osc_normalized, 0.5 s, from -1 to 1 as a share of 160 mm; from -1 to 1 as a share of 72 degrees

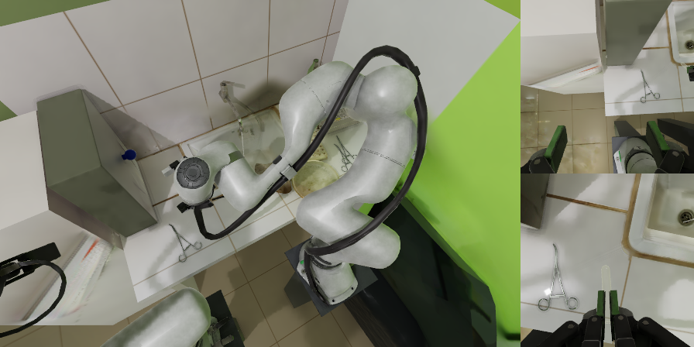R 335 53 177, 31 7 -95, 24 -97 1, 9. L 203 360 487, 50 0 -86, 0 -100 0, 91. Camera -81 39 961, 45 -25 -86, -48 -88 0

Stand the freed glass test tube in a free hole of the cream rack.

[-0.004, -0.358, 0.036, -0.020, 0.066, 0.018, 1.00, 0.000, 0.000, 0.000, 0.000, 0.000, 0.000, -1.00]
